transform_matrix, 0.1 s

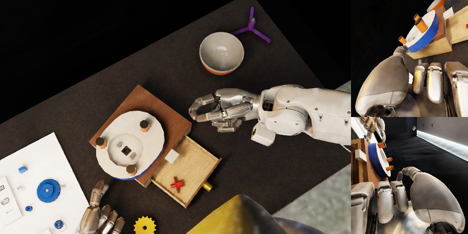R 408 -130 180, 1 98 20, -61 -15 78, 4, tips -38 -87 189, -35 -99 192, -22 -78 99, -2 -81 93, 16 -87 81. L 384 130 97, 63 -78 -1, 0 0 -100, 54, tips -49 65 193, -48 133 199, -20 79 100, 0 81 94, 18 85 83. Camera 222 31 955, 26 -15 -95, -50 -86 0
right matrix: -0.793 -0.610 0.015 0.408 0.134 -0.151 0.979 -0.130 -0.595 0.778 0.201 0.180; gripper: 0.004; thumb: -0.038 -0.087 0.189; index: -0.035 -0.099 0.192; middle: -0.022 -0.078 0.099; ring: -0.002 -0.081 0.093; little: 0.016 -0.087 0.081
left matrix: -0.778 -0.004 0.628 0.384 -0.628 0.004 -0.778 0.130 0.001 -1.000 -0.005 0.097; gripper: 0.054; thumb: -0.049 0.065 0.193; index: -0.048 0.133 0.199; middle: -0.020 0.079 0.100; ring: 0.000 0.081 0.094; little: 0.018 0.085 0.083

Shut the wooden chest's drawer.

right matrix: -0.846 -0.524 0.099 0.402 0.208 -0.154 0.966 -0.139 -0.491 0.838 0.240 0.176; gripper: 0.005
left matrix: -0.779 -0.003 0.628 0.384 -0.628 0.004 -0.779 0.131 0.000 -1.000 -0.005 0.097; gripper: 0.055; index: -0.048 0.132 0.199
